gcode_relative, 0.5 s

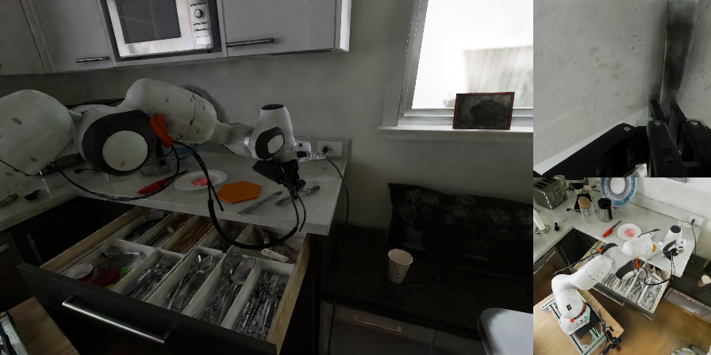R 832 -183 14, 26 -4 -96, 34 94 5, 10. Camera 75 -598 448, 75 53 -38, 56 -83 -6

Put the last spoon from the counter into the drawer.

G91 G1 X0.6 Y0.2 Z0.7 A0.2 B0.0 C0.3 S0.2
